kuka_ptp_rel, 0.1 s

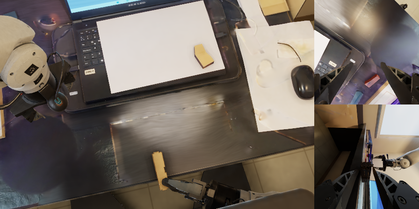R joints -120 -53 52 -88 -94 -9 -49, 169 -1 13, 52 86 0, 0 0 100, 40. L joints 149 67 -106 -99 -22 -12 -31, 398 212 82, 0 0 -100, -58 81 0, 79. Camera 102 39 817, 31 -7 -95, -23 -97 0

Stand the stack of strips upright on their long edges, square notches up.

R: PTP_REL {A1 -0.07, A2 0.11, A3 0.11, A4 -0.05, A5 0.07, A6 0.07, A7 -0.08}
R: GRIP(41.5)
L: PTP_REL {A1 0.43, A2 -0.30, A3 0.05, A4 1.16, A5 -0.94, A6 -0.23, A7 -0.36}
L: GRIP(80.2)
